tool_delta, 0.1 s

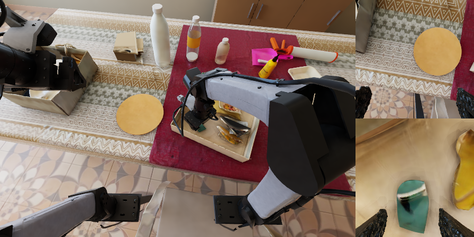R 83 533 253, 0 100 -1, 77 0 64, 61. L -274 260 232, 2 89 45, 100 -1 -2, 94. Camera 556, 0 89 46, 100 0 0

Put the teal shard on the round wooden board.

R498501521500500500499 L500500500
